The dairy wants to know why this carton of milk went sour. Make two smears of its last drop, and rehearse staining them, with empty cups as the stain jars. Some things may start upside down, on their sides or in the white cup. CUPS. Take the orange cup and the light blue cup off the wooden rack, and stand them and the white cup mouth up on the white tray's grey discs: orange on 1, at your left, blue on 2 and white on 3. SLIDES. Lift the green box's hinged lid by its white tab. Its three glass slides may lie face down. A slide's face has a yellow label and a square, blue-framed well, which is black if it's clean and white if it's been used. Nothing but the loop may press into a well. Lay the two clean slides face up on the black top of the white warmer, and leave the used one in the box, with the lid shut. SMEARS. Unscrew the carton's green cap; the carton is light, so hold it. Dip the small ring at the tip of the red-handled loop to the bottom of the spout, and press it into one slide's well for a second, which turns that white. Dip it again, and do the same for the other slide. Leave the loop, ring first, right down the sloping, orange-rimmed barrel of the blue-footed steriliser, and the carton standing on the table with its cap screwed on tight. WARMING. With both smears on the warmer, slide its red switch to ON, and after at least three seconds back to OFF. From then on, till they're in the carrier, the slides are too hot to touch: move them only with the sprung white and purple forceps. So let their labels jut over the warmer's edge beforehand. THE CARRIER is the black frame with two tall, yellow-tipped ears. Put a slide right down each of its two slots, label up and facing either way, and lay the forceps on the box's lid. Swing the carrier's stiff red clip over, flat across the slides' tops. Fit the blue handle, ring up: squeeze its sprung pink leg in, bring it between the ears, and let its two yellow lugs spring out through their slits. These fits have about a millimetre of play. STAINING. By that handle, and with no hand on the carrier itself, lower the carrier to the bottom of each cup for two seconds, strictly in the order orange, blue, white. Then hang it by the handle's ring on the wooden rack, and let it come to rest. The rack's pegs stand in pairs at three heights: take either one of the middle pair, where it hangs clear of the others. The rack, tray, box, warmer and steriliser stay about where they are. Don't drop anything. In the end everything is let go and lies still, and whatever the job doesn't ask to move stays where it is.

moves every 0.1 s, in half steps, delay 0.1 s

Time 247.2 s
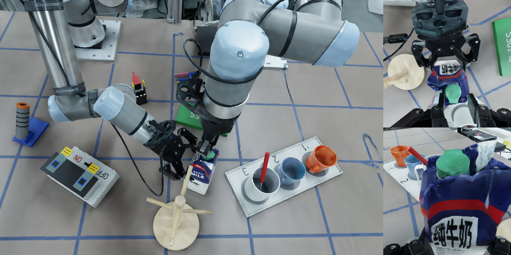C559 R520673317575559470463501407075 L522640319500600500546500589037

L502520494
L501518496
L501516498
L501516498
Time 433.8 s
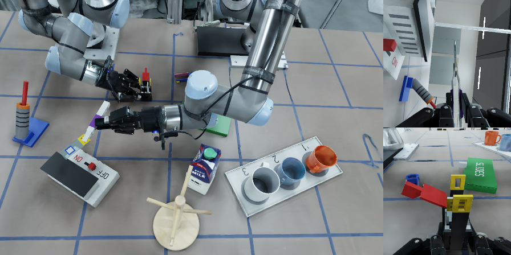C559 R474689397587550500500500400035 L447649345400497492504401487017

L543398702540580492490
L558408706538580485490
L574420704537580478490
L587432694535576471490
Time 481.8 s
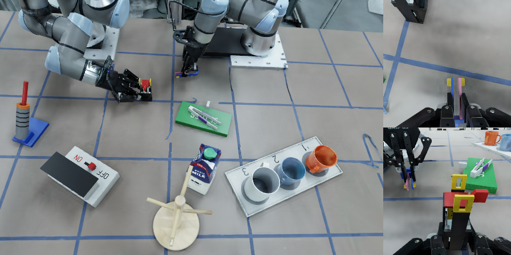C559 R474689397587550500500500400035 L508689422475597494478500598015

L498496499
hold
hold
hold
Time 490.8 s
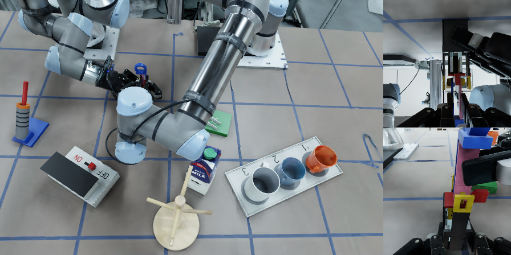C559 R474689397587550500500500400035 L474665396501522598400499501015

L500500500500500500528
L500500500500500500528
L500500500500500500523
L500500500500500500505
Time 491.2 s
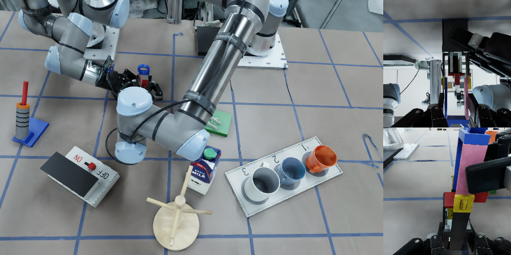C559 R474689397587550500500500400035 L474665396501522598400499501040

hold
hold
hold
hold
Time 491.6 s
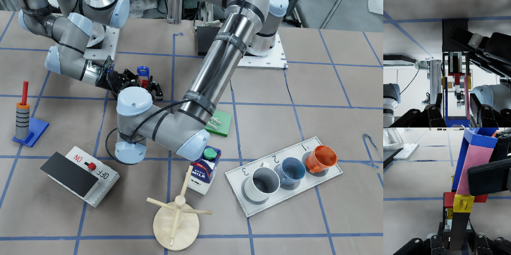C559 R474689397587550500500500400035 L474665396501522598400499501043

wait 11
L500500500500500500514
L500500500500500500514
L500500500500500500514
L500500500500500500514
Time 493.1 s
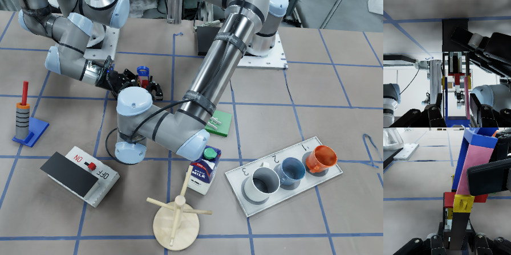C559 R474689397587550500500500400035 L474665396501522598400499501046

L500500500500500500505
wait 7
L500496500491500501500
L500490500483500500500
L500480500470498501500
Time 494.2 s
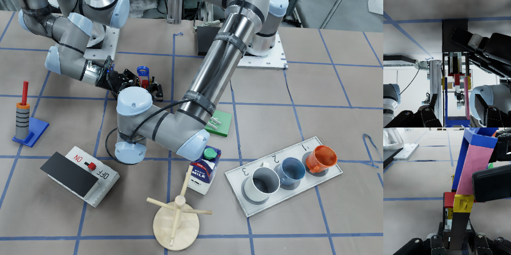C559 R474689397587550500500500400035 L474665396501523597400499501056

L500472500457498500500
L501466498449498499500
L501462498442498499500
L501460498440498500500
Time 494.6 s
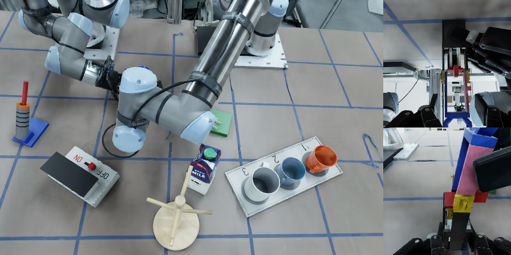C559 R474689397587550500500500400035 L474662395500540592400499500056

L501460498438498499500
L501464498446498500500
L501468498455498499500
L501478498468498500500
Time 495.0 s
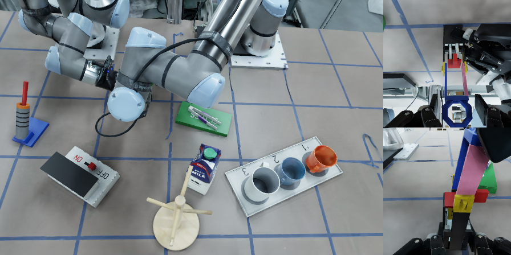C559 R474689397587550500500500400035 L474658395500561579400499500056

L502484501481500499500
L502490501489500500500
L502494501
hold
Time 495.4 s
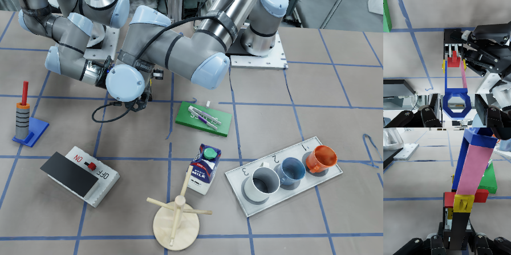C559 R474689397587550500500500400035 L474656395499567574400499500056

hold
hold
hold
hold
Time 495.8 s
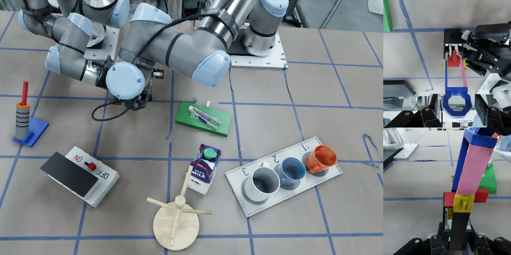C559 R474689397587550500500500400035 L474656395499568574400499500056

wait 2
L500500500500500500460
L500500500500500500460
L500500500500500500460
hold
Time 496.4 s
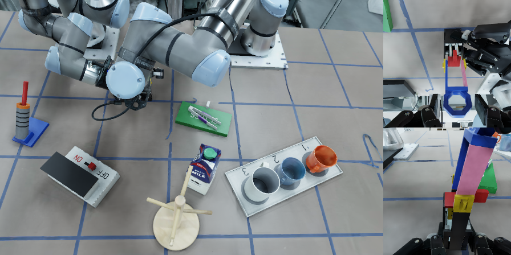C559 R474689397587550500500500400035 L474656395499568574400499500051

L500500500500500500460
L500500500500500500462
L500500500500500500462
L500500500500500500462
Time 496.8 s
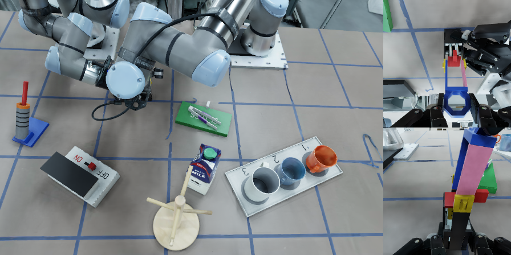C559 R474689397587550500500500400035 L474656395499568574400499500039

R500500500500500500521
R500500500500500500521
R500500500500500500521
R500500500500500500521
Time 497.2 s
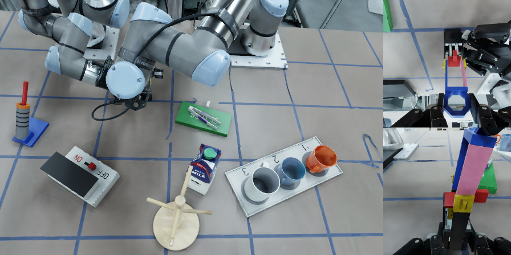C559 R474689397587550500500500400036 L474656395499568574400499500039

R500500500500500500520
hold
hold
hold
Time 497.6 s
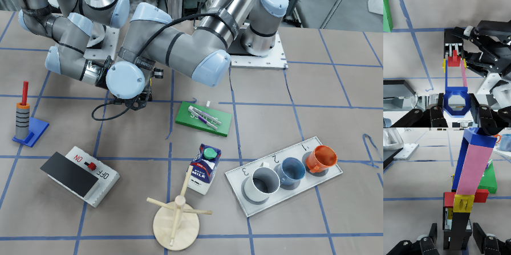C559 R474689397587550500500500400056 L474656395499568574400499500039

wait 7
R492496499
R485492500
R478488500
R475486499
R475486499
R477486499
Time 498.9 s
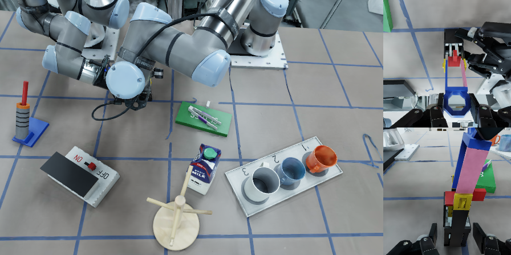C559 R472688397587550500500500400056 L474656395499568574400499500039

R479488498
R483490500
R484492498
R486492499
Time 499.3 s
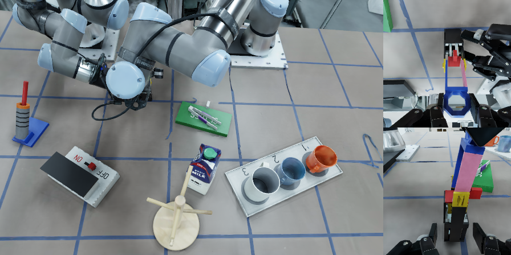C559 R470686397587550500500500400056 L474656395499568574400499500039

R486492499
R487492499
R487494499
R487494499
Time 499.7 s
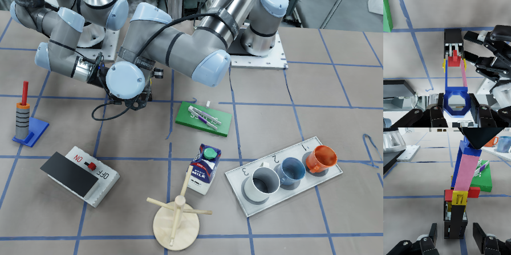C559 R468685397587550500500500400056 L474656395499568574400499500039

R490494498
R490494498
R492496499
R492496499
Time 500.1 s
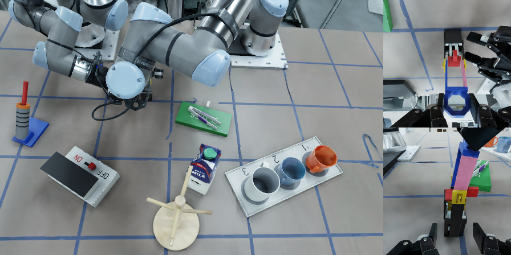C559 R467685397587550500500500400056 L474656395499568574400499500039

R492496499
R492496499
R492496499
R492496499
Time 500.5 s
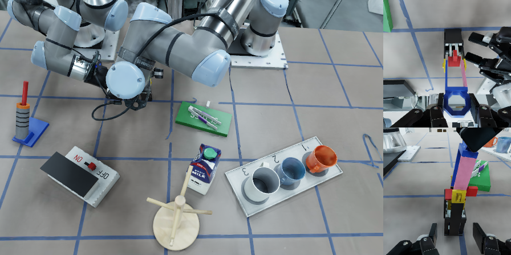C559 R466684397587550500500500400056 L474656395499568574400499500039

R492496499
R492496499
R492496499
R494496500
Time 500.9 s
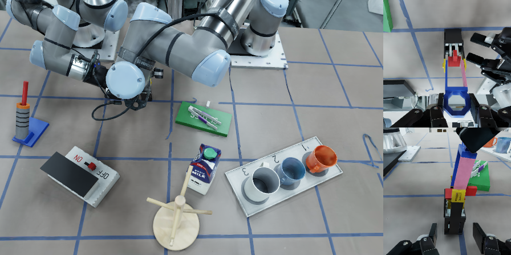C559 R465684397587550500500500400056 L474656395499568574400499500039

R494496500
R496498499
hold
hold
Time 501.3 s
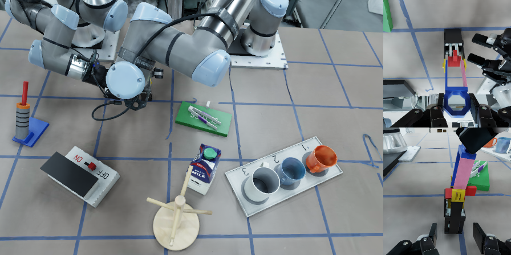C559 R465684397587550500500500400056 L474656395499568574400499500039

hold
L500488500
L500476500
L500470500
L498462499
L498458499
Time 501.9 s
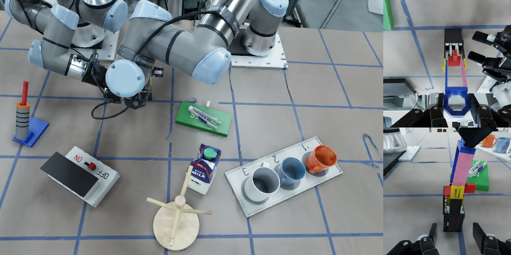C559 R465683397587550500500500400056 L474654395499568574400499500039

L498464499
L500474500
L500482500
L500490500
